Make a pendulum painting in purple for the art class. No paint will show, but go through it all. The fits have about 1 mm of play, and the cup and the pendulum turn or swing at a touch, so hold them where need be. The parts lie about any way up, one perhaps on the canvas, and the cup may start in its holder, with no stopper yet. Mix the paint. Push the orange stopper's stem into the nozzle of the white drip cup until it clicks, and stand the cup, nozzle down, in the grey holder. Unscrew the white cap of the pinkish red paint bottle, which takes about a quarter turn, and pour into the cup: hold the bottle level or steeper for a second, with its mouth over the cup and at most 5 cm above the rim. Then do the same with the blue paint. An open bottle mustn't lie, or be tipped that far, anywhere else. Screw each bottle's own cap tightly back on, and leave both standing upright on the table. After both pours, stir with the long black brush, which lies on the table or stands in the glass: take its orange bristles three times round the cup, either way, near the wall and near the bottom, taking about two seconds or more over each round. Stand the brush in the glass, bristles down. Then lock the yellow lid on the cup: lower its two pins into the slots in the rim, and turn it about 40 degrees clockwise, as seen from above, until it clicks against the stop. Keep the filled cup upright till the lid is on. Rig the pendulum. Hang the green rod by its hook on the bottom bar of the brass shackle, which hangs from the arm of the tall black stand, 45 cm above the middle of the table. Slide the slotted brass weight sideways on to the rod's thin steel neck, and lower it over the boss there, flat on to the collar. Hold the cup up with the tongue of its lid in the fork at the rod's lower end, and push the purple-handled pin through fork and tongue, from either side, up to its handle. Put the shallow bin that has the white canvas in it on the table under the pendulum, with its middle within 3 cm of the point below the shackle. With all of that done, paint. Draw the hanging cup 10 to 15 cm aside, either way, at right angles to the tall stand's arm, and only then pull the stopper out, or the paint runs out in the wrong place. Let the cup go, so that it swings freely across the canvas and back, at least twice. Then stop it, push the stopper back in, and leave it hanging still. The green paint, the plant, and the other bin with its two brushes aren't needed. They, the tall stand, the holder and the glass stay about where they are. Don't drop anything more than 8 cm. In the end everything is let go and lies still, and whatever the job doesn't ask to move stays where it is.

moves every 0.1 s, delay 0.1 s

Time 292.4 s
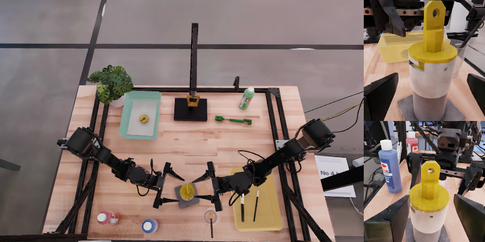C565 R506720279404526490489497599049 L494732279595517474474499403079

R505497501 L495499501
R504498500 L495499501
R503497501 L496500501
R504497502 L496499501
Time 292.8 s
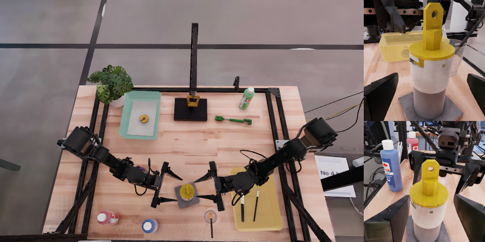C565 R508720279404526490489497599049 L492732279595517474474499403079

R504498501 L496499501
R504497501 L496499502
R504497500 L496499502
R504497501 L496499501
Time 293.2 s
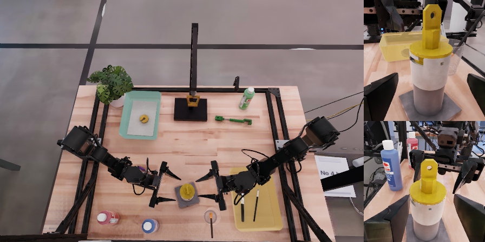C565 R509719279404526490489497599049 L490731279595517474474499403079

R504497501 L496500502
R503497501 L496500501
R503497501 L496499502
R502498500 L497499501
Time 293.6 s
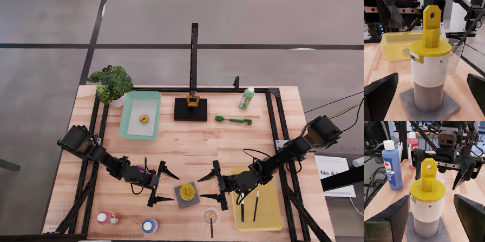C565 R511719279404526490489497599049 L489731280595517474474499403079

R501498500
hold
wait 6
R500500502499501499500
R499503508497503496500
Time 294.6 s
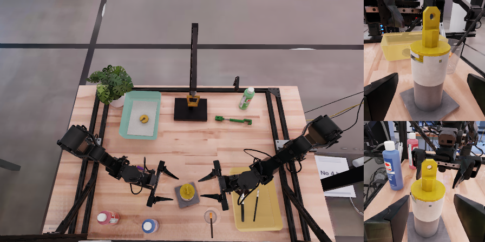C565 R511719280404527491490498600049 L488731280595517474474499403079

R499506516494505493500
R499508525490509491500
R501513532487512489500
R504514537484514487500
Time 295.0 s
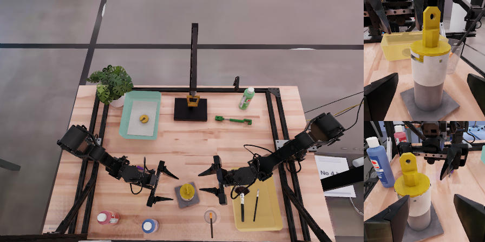C565 R511722289407537498503511599049 L488731280595517474474499403079

R507515542483517486500
R512517545481520485500
R517516547480523486500
R522516547479525486500
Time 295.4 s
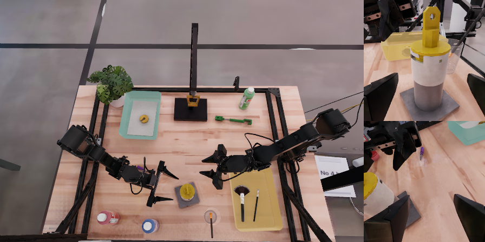C565 R516728307417555512534532588049 L488731280595517474474499403079

R527515545479527487500
R530514543479528487500
R533512538481528489500
R534510534483527490500
